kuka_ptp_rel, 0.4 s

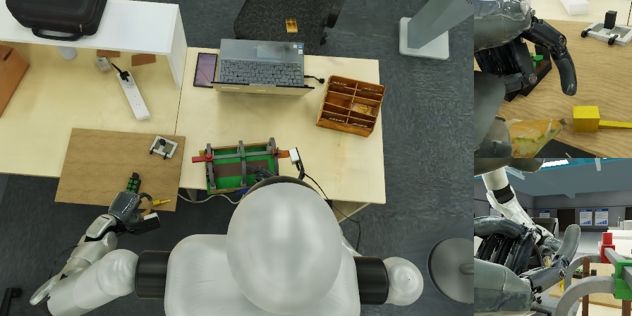R joints -11 -4 34 -100 -77 -22 32, 326 1 232, 35 74 57, 33 47 -82, 55, tips 24 100 131, 18 160 138, 2 107 74, -19 110 78, -39 109 74. L joints 12 45 -19 -85 -26 17 -21, 237 358 53, 12 -44 -89, -99 -4 -11, 27, tips 55 -112 114, 58 -146 129, 28 -105 67, 7 -114 72, -12 -119 68. Camera -21 46 1323, 33 1 -94, 3 -100 0

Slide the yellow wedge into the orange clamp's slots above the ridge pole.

R: GRIP(59.9)
L: PTP_REL {A1 -0.99, A2 -0.87, A3 -0.41, A4 1.01, A5 -0.42, A6 -0.07, A7 0.02}
L: GRIP(26.5)
